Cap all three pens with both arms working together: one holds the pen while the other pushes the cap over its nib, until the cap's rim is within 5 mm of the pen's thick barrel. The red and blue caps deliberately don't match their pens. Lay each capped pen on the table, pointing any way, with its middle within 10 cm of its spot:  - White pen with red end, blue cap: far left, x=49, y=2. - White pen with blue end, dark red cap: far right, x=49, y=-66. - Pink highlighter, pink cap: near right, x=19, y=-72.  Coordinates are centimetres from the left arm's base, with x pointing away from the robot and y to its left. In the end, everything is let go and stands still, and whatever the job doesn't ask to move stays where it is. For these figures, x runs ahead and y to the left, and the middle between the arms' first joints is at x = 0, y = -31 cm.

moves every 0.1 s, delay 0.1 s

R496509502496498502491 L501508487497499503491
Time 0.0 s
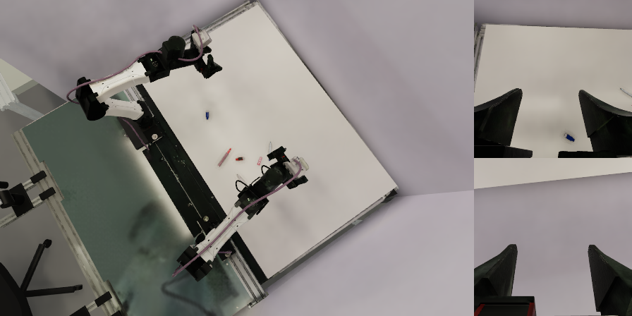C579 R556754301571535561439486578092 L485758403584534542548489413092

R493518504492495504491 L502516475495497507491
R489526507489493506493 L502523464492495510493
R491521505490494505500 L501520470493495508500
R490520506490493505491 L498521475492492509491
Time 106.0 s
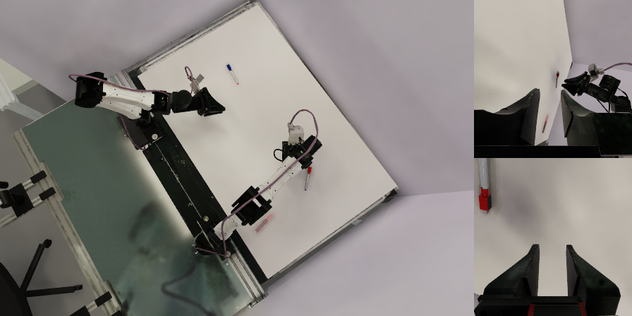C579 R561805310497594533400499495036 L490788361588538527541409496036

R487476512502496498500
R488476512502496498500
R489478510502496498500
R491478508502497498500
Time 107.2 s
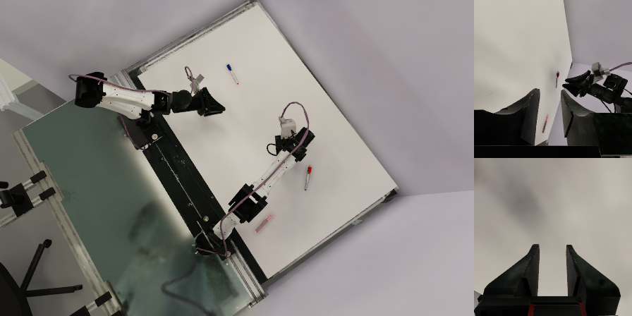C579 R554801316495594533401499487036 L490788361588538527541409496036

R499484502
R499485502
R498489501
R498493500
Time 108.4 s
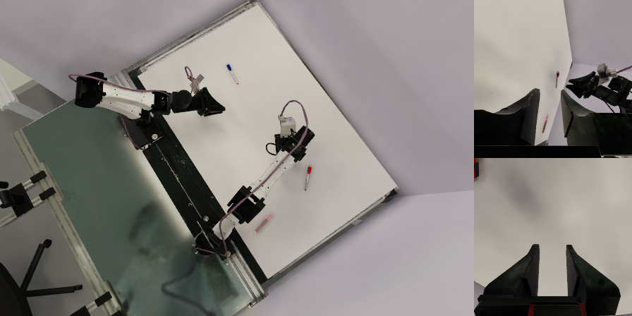C579 R554797316496594534401500487036 L490788361588538527541409496036

hold
hold
hold
hold
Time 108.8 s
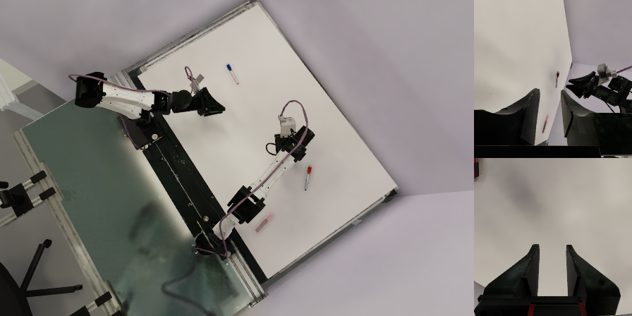C579 R554797316496594534401500487036 L490788361588538527541409496036

hold
hold
hold
hold
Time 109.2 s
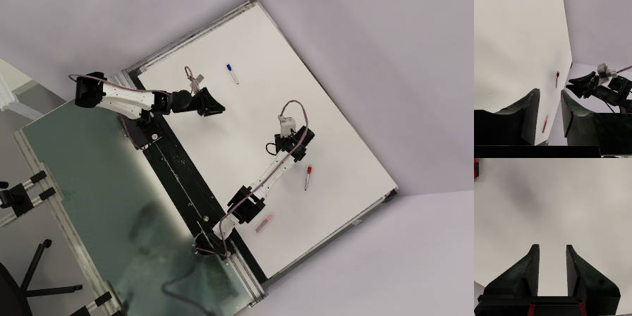C579 R554797316496594534401500487036 L490788361588538527541409496036

done
